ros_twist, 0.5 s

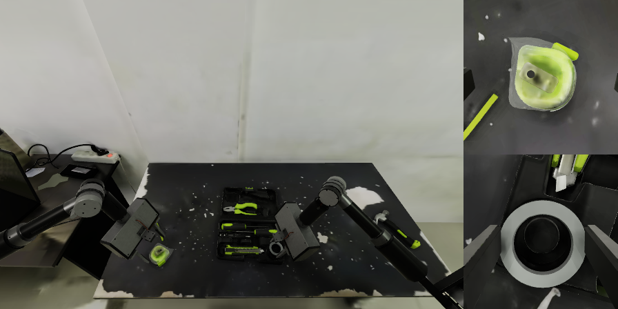R 427 -162 60, -7 33 -94, 97 24 1, 45. L 420 254 85, -12 -33 -94, -94 35 0, 81. Base. Camera 143 -1 774, 73 -1 -69, 0 -100 1

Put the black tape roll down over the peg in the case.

right_twist: {linear: {x: -0.001, y: 0.003, z: -0.012}, angular: {x: 0.00, y: 0.00, z: 0.00}}
right_gripper: {position: 0.031}
left_twist: {linear: {x: 0.004, y: 0.006, z: -0.030}, angular: {x: 0.03, y: 0.00, z: -0.02}}
left_gripper: {position: 0.082}
cmd_vel: {linear: {x: 0.000, y: 0.000}, angular: {z: 0.000}}
